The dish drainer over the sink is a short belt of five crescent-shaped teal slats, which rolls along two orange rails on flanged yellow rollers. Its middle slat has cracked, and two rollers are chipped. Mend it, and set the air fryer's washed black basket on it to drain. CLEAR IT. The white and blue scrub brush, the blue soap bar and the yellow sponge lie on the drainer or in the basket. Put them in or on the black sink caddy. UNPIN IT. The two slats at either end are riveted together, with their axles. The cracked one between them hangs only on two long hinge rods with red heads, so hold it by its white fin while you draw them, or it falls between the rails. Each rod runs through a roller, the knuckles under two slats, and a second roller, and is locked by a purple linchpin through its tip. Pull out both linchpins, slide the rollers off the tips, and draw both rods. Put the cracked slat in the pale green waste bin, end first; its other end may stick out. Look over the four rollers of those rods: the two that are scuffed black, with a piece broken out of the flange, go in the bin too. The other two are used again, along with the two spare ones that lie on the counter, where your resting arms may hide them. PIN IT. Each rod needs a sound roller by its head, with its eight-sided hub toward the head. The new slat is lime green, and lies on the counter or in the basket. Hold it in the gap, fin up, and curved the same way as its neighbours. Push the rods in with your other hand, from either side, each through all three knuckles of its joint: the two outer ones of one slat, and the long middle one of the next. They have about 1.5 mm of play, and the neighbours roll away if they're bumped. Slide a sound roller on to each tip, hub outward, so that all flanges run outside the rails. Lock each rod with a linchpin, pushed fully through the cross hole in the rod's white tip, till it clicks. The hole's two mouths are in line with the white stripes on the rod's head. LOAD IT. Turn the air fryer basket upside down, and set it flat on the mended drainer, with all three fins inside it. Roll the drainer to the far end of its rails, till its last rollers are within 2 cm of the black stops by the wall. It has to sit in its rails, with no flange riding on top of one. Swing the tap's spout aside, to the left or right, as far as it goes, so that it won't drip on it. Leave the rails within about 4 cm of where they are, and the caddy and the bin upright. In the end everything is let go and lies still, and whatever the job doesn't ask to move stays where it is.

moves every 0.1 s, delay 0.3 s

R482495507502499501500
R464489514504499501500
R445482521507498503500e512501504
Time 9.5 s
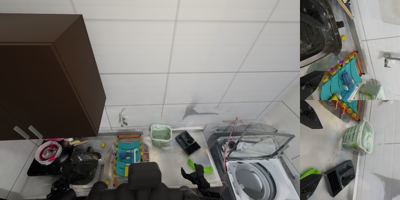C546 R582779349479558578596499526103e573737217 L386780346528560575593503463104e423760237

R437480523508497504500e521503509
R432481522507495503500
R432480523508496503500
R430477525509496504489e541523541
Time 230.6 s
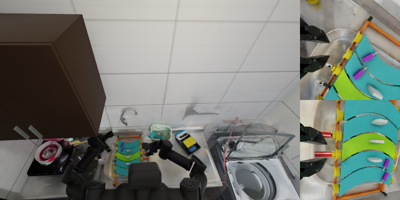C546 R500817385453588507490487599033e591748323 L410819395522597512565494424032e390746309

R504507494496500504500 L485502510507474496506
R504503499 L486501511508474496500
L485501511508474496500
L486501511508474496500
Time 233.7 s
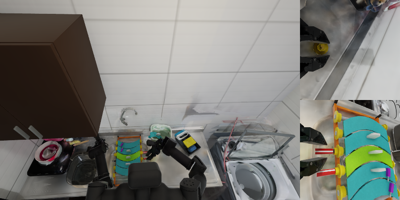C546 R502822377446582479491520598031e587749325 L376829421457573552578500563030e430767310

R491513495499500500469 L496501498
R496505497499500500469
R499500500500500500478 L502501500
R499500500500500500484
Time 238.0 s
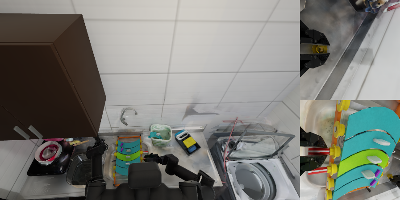C546 R498827378441575532492456589016e599755304 L375828420457573553578500563020e420767305

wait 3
L504483496
L509467491
L519460485502501500490
L529465477501502499490
L539469468500504499490e508511470
L543466465501505500490e508510467
L545474460500508501490
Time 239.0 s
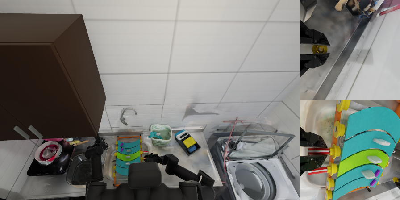C546 R498827378441575532492456589016e599755304 L382815414458573553579501562020e422769300

L549482459500509500490
L551492456500511500490
L553499455500513500490e492500445
L556506453499517500490e477492438
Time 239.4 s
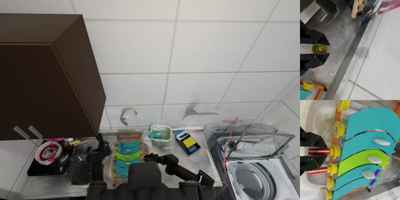C546 R498827378441575532492456589016e599755304 L398803401462573557584500555020e425772288

L552510451499519501490
L553515451499522501490
L552518451498524501490
L541517460498520501490
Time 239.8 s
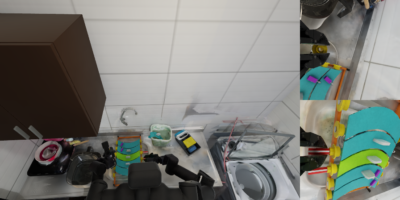C546 R498827378441575532492456589016e599755304 L422802382477572566594499534020e421771266

L530514470499515501490
L518511481499509500490
L510510488499505500490
L504512495
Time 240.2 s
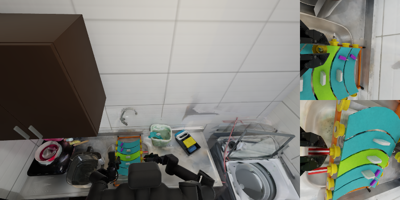C546 R498827378441575532492456589016e599755304 L437806369494572570600500509020e413764250

L503517497
L502513497499501500526
L501505498499501500526
L501500500500501500522
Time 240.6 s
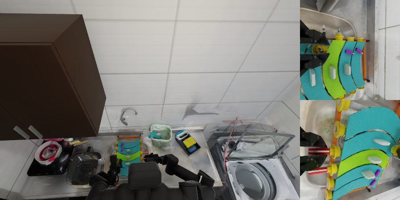C546 R498827378441575532492456589016e599755304 L440811366498572570600500503020e409760246

L501500500500501500509
hold
hold
hold
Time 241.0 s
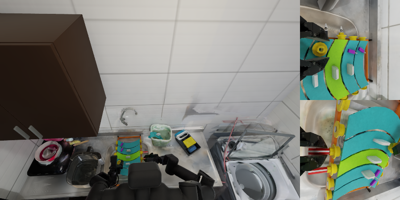C546 R498827378441575532492456589016e599755304 L440813365499572569600500502044e408759246

hold
L500499500508501500500
L501498500516503500500
L504506490518505500500
L503509488520505500500
L502511488520505499500
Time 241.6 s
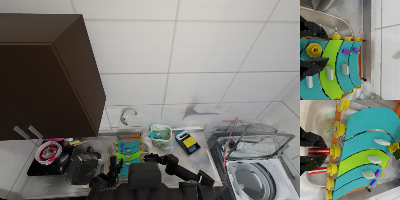C546 R498827378441575532492456589016e599755304 L440810368499564577600500501044e407757243

L502511489520504499500
L500509493521503499500
L501508495522504498500
L499507499519503499500
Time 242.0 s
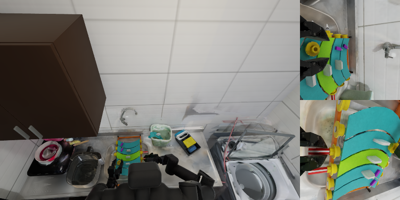C546 R498827378441575532492456589016e599755304 L441809367507531595600500493044e408752235

L499506501515502499500
L500502503508501499500
L501503503
L502500501
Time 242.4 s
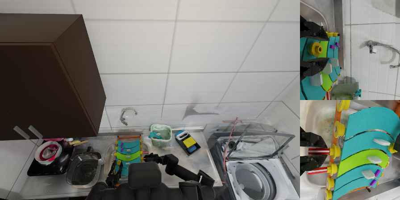C546 R498827378441575532492456589016e599755304 L441810365512503599599500488044e415758239

hold
hold
hold
hold
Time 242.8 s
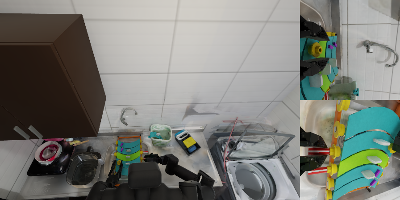C546 R498827378441575532492456589016e599755304 L441811366512502599599500488044e417761241

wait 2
L500501499501500500500
L500502498502499500500
L500503499501499500460
L500501500501500500460
L499499500501500500466
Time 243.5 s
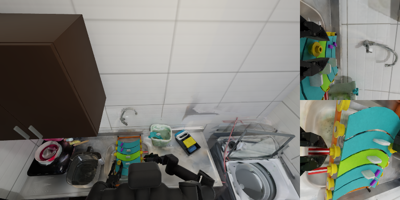C546 R498827378441575532492456589016e599755304 L441811365512501599599500488044e417761242

L500500500500500500481
L500500500500500500481
L500500500500500500481
hold
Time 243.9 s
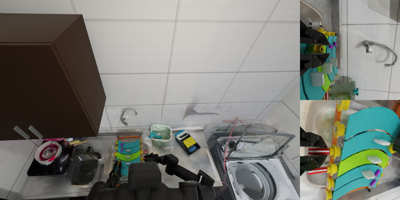C546 R498827378441575532492456589016e599755304 L441812365512500599599500488020e418761242

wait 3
L499489500499499499490
L498478500498498498490
L496481499497496497490
L496492498496495496490
L494498499492491492490
L492498500488487488490
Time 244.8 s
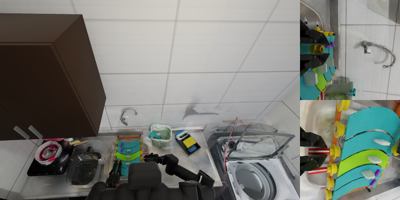C546 R498827378441575532492456589016e599755304 L441806365509502600600497491020e417759238

L493498499486485486490
L492499498486484486490
L492499498486483485490
L492500499486482485490
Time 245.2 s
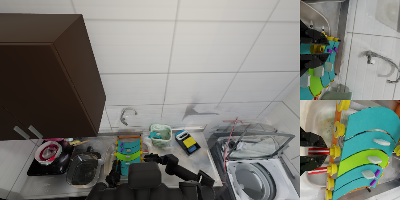C546 R498827378441575532492456589016e599755304 L438807365494519598598483509020e419756233

L491499500486483485490e505505503
L491499502487483484490e500508510
L493498504489485484490
L493499504490485483490
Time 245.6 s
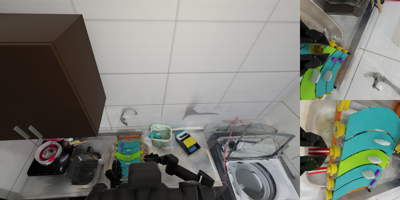C546 R498827378441575532492456589016e599755304 L434810363476544587586468540020e424755230

L488499503491484483490
L486499504492484483490e496513520
L485500504494485481490e488511520
L484499506496486482490
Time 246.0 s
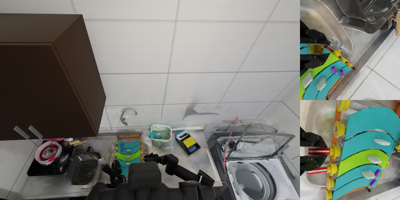C546 R498827378441575532492456589016e599755304 L432811363472565571565459564020e426759235

L481501504499485481490
L480503504502484478490e491501505
L476506501502484478490e482497502
L474508500502486480490
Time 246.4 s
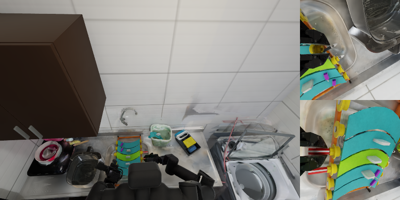C546 R498827378441575532492456589016e599755304 L427813363479578560537450578020e425763240

L469509501504488484490
L464512499504489487490e483492495
L471511498502493492490e479491497
L479508498501498498490
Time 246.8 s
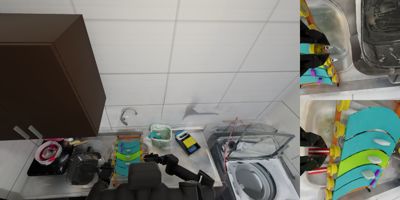C546 R498827378441575532492456589016e599755304 L419815365492580560503440580021e422762240

L489510504501499499490
L491515507
L495517513e491505514
L498519515e490505516
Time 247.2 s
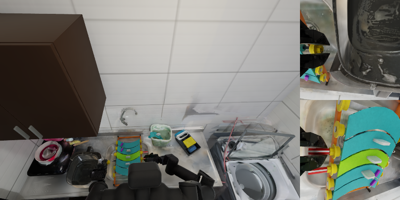C546 R498827378441575532492456589016e599755304 L411819365494579561493439579020e417760240

L499511510
L500503504
hold
hold
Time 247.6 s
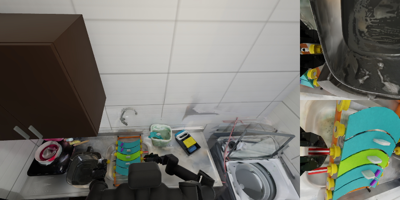C546 R498827378441575532492456589016e599755304 L409826368494579561493439579021e415762244

hold
L501499502
L503499503500500499490
L509499503
L514500502
L518500502
L519499502e502502502
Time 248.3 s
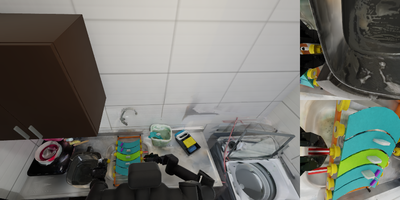C546 R498827378441575532492456589016e599755304 L410826370495579561492439579020e416762245

L519499502e500501502
L518499503
L513499502
L514499502
